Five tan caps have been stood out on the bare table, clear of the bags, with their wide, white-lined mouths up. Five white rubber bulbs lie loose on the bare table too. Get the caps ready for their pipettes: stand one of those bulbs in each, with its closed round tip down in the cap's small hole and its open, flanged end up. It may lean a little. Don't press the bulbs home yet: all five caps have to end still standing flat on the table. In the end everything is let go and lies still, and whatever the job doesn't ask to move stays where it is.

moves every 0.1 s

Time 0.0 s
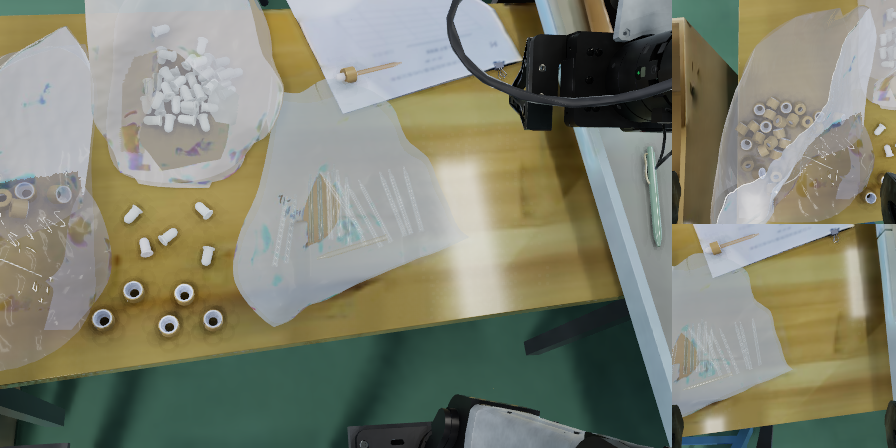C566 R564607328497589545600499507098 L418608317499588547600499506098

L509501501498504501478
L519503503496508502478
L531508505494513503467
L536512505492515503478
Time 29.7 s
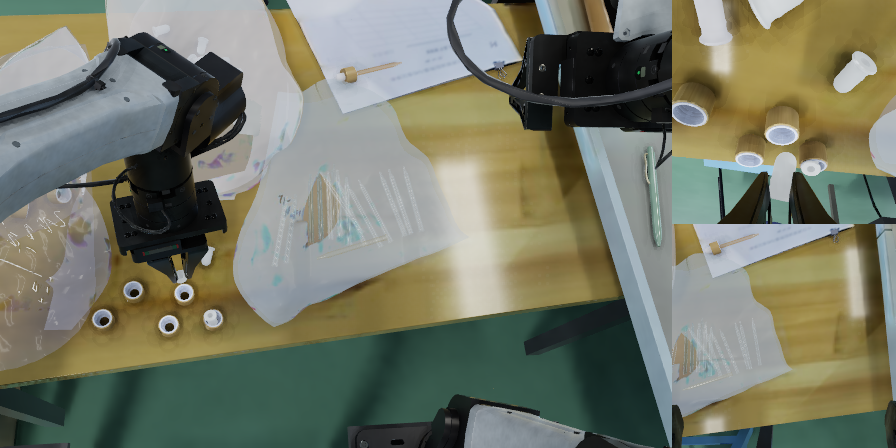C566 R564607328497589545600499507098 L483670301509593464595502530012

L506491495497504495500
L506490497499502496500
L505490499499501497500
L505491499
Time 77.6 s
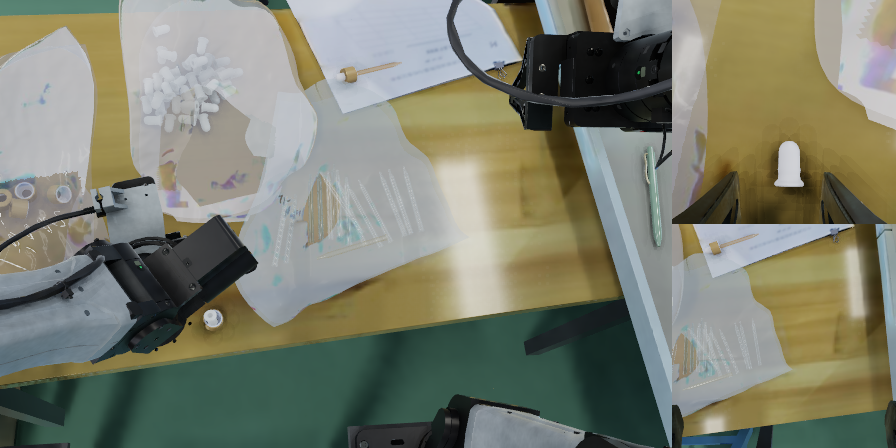C566 R564607328497589545600499507098 L471681310480581555595501532041

L501503507
L502501506
L501500504
L502499503
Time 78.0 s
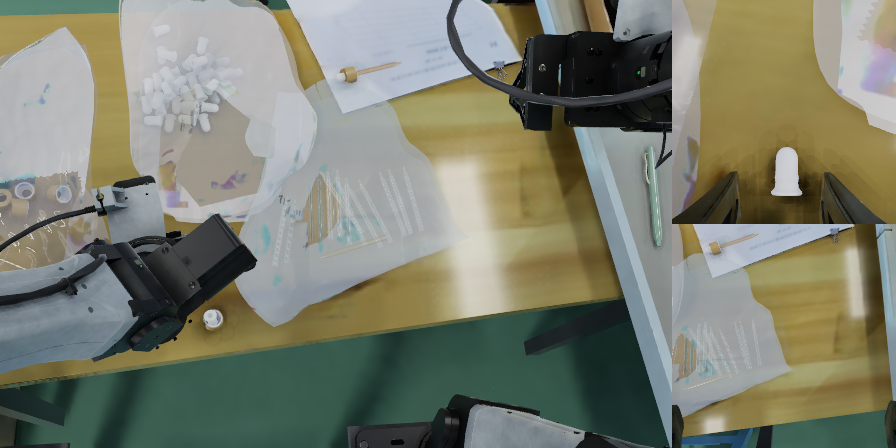C566 R564607328497589545600499507098 L471682311481581556595501532041

L501499503
L501499503
L501499503
L501499503
L501499503
L501499503
L501499503
L500499502
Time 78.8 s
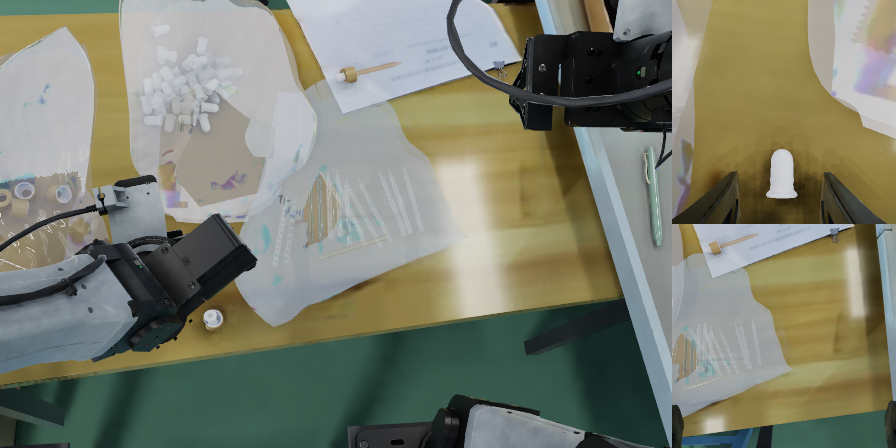C566 R564607328497589545600499507098 L472682312482580557595500532041

hold
hold
hold
L500499500500500500467
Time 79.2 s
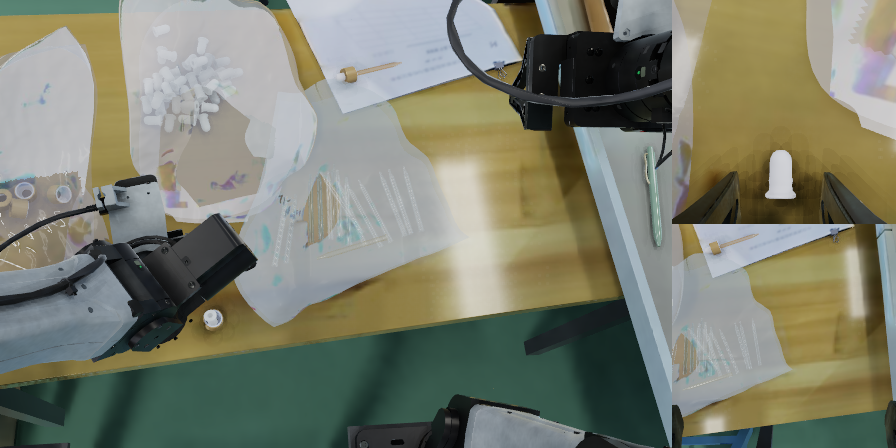C566 R564607328497589545600499507098 L472682312482580557595499532033

L500500500500500500467
L500493500500500500483
L500487500
L500480499496500498500
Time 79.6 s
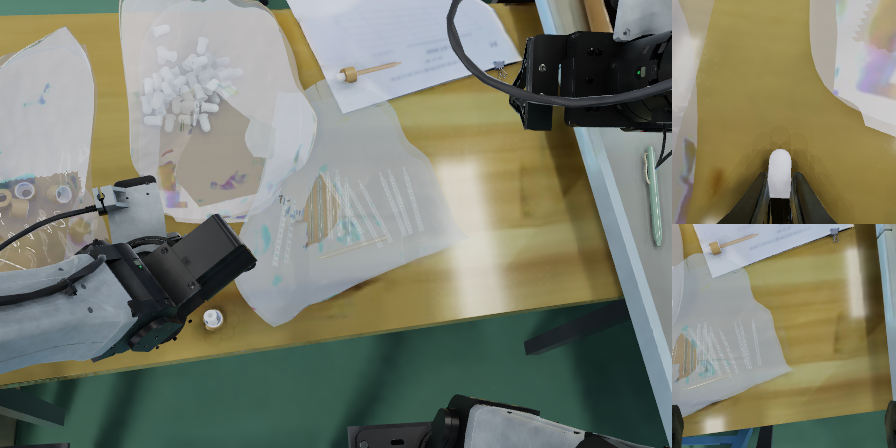C566 R564607328497589545600499507098 L471682311481581556595501532013

L502472500492500495500
L504465499487499491505
L504464494481500489500
L502470487477501489500
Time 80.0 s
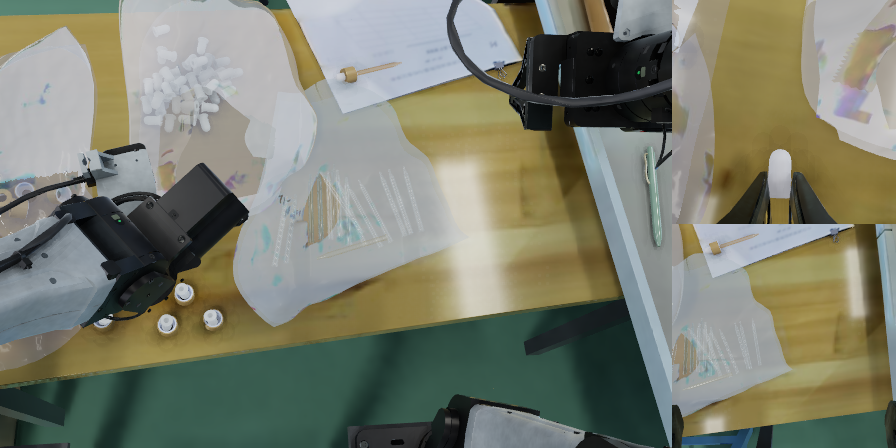C566 R564607328497589545600499507098 L471672314486587547594496535013

L501475481474502489500
L501481476472503488500
L502483474472503487500
L503486474472502487500
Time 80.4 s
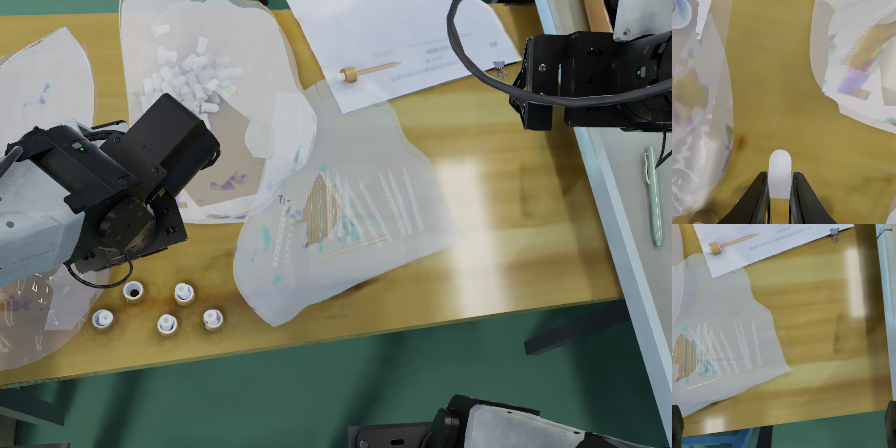C566 R564607328497589545600499507098 L470667311496597525593494537013

L504488474473502487500
L505494474472502486500
L505497474472502486500
L506499476473502486500
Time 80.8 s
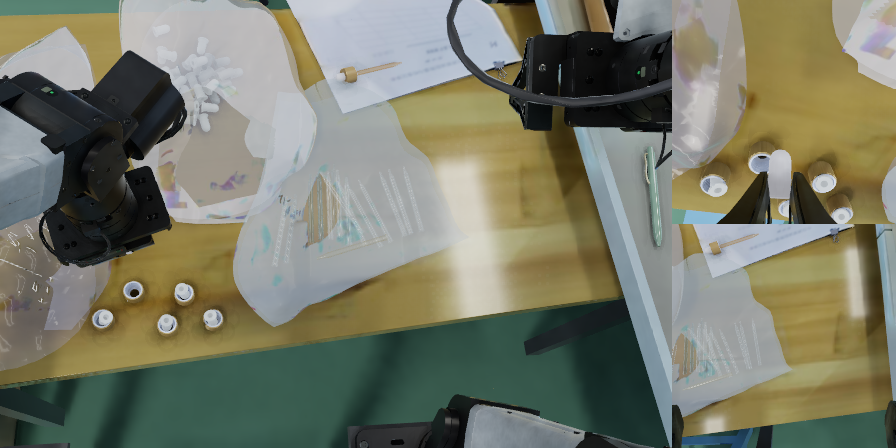C566 R564607328497589545600499507098 L469666307507600501592493540013

L507499478475502486500
L508497482480502488500
L508497484481501488500
L508497487482501489500
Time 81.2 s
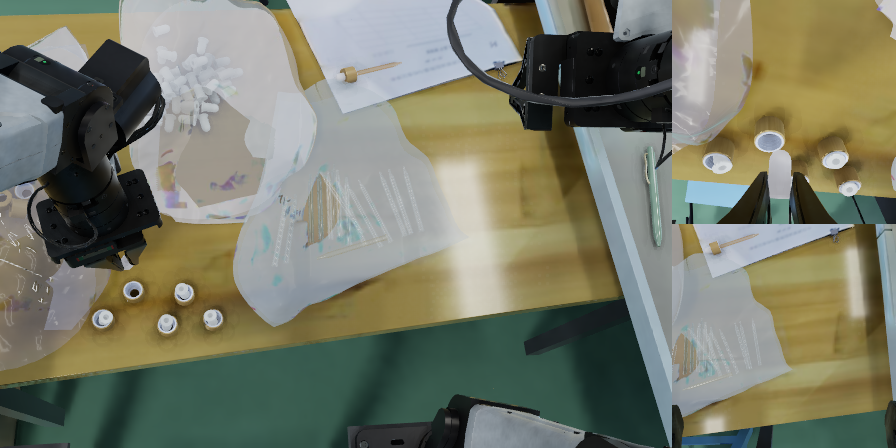C566 R564607328497589545600499507098 L469668303516597482591493541013

L508498489482500489500
L507497490486500491500
L507493491491501493500
L507490493495501495500
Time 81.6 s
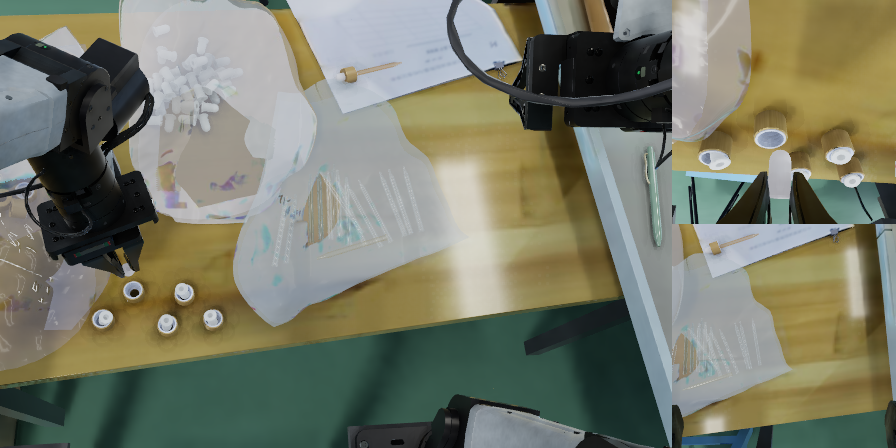C566 R564607328497589545600499507098 L470670302521594472591492541013

L506490494496500496500
L506491495496500497500
L505491495496499497500
L505492495497499497500
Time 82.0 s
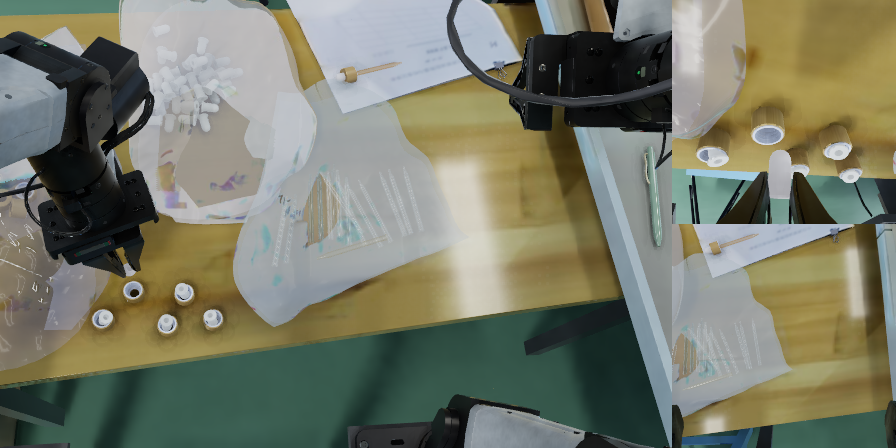C566 R564607328497589545600499507098 L470670302522593471591491541013

L505492495497499497500
L505492495496499498500
L505492495496499498500
L504492495497499498500
L504492495497499498500
L504493495497499498500
L504493495497499498500
L505493495497499498500
L504493495497499498500
L504493495497499498500
L504492495497499498500
L504493495497499498500
L504493495497499498500
L504493495496499498500
L504493495497499498500
L504493495497499498500
L504493495496499498500
L505493495497499498500
L505494494497507498500
L506496493497514499500
L505498493497519500500
L504499492497521501500
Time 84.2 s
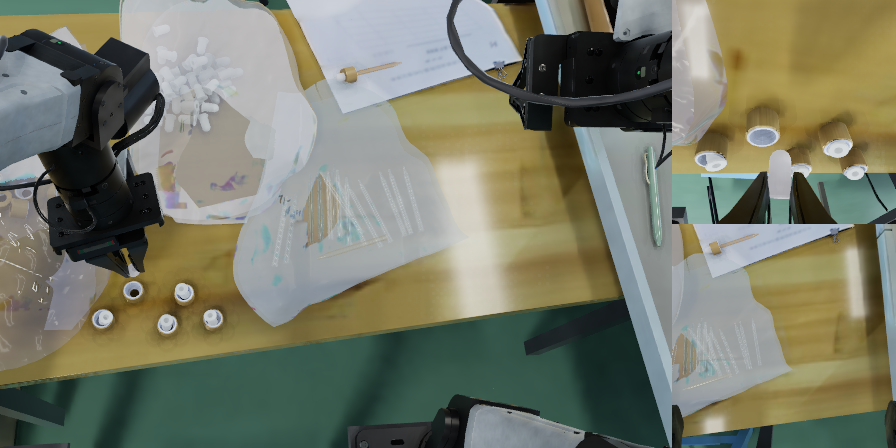C566 R564607328497589545600499507098 L471670302519593469595491530013

L502498492498517501500
L501496493498514501500
L501494494498509501500
L501494495497505501500
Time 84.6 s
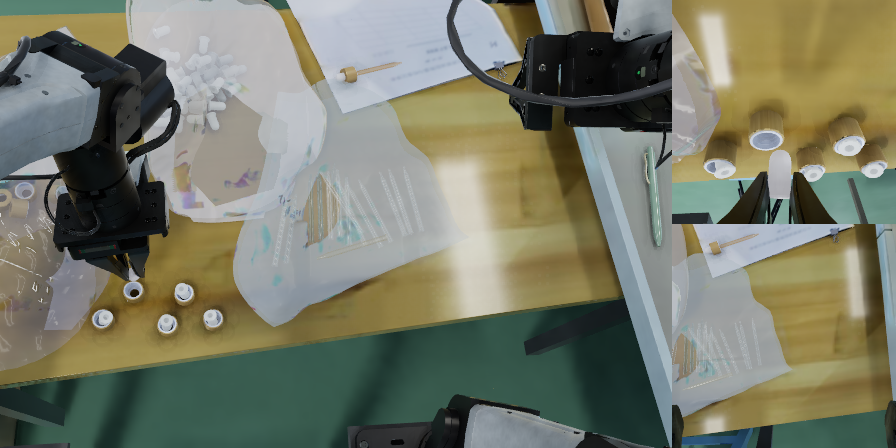C566 R564607328497589545600499507098 L471671301514593467598492518013

L501494495497503500500
L502494495497501500500
L502494495497501500500
L502494495497501500500
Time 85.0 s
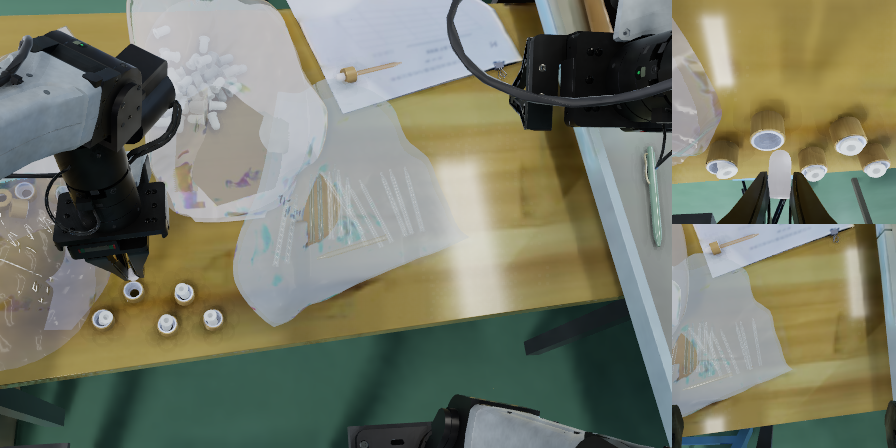C566 R564607328497589545600499507098 L471671301513594467598492516013

L502494495497501500500
L502494495497500500500
L502494495497500500500
L502494495497500500500
L502494495497500500500
L502494495497500500500
L502494495497500500500
L502495495
L502496496
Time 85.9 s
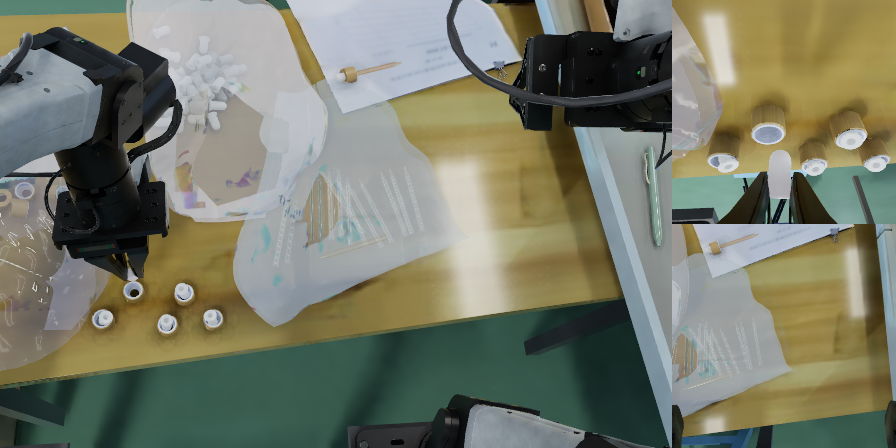C566 R564607328497589545600499507098 L471670301513593466598493516013

L501498497
L501498498
L501499499
L502499499
L502499499
L502499499
L502499499
L502499499
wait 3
